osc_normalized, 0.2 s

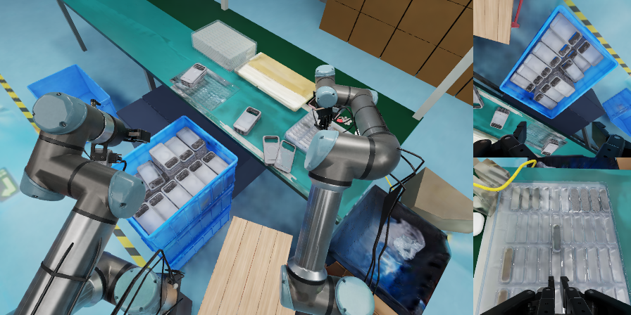R 723 -373 71, -24 -24 -94, -73 68 1, 12. L 373 356 420, 48 -2 -88, 2 100 -1, 88. Camera -82 48 1039, 55 0 -84, 3 -100 3

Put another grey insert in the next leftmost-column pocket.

[-0.066, -0.059, 0.000, 0.000, 0.000, 0.000, 0.72, 0.000, 0.000, 0.000, 0.000, 0.000, 0.000, -1.00]
